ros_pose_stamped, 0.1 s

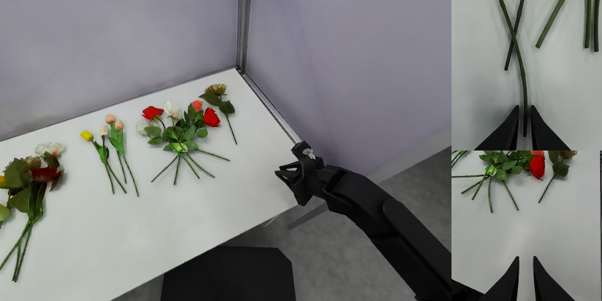R 433 -116 131, 53 56 -64, 72 -69 0, 16. L 80 597 14, 41 11 -91, 29 -96 1, 13. Base. Camera 220 26 607, 50 1 -87, 3 -100 1
right_pose: {position: {x: 0.4334, y: -0.1165, z: 0.1309}, orientation: {x: -0.832, y: -0.356, z: -0.390, w: 0.169}}
right_gripper: {position: 0.0161}
left_pose: {position: {x: 0.0800, y: 0.5968, z: 0.0135}, orientation: {x: -0.965, y: -0.146, z: -0.215, w: 0.026}}
left_gripper: {position: 0.0132}
base: {forward: 0.0000, left: 0.0000, turn_left: 0.000}

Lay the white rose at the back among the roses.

right_pose: {position: {x: 0.4335, y: -0.1162, z: 0.1306}, orientation: {x: -0.832, y: -0.356, z: -0.391, w: 0.170}}
right_gripper: {position: 0.0164}
left_pose: {position: {x: 0.0804, y: 0.5980, z: 0.0281}, orientation: {x: -0.966, y: -0.148, z: -0.210, w: 0.029}}
left_gripper: {position: 0.0139}
